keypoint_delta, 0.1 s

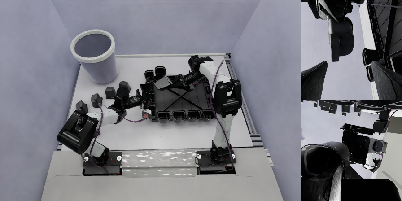R 101 761 515, -81 54 -23, 33 10 -94, 5. L 0 766 492, 91 14 38, -9 99 -13, 76. Camera 960, 0 87 49, 100 1 0

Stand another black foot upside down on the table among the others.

R497495490496487487492483495 L515489508509487502502476483
